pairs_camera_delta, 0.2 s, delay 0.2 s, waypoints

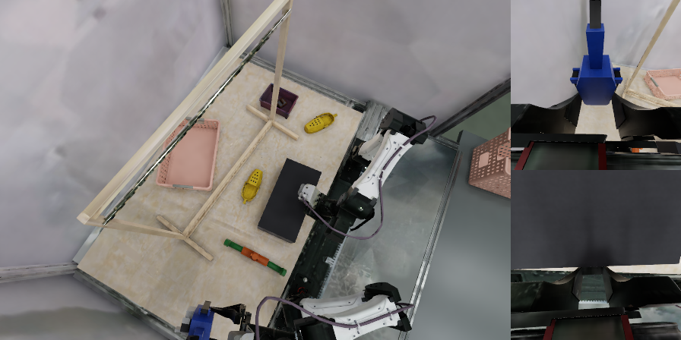R 205 142 930, -56 1 83, 41 -87 28, 40. L -104 378 616, -98 -16 8, 17 -94 30, 62. Camera 1007, 0 -31 -95

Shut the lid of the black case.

R: position x=+3 y=+5 z=+7 rotation rx=-0.6 ry=+1.4 rz=-0.6 grip=+22 | L: position x=+0 y=+0 z=+0 rotation rx=-0.4 ry=+0.3 rz=+0.5 grip=-40
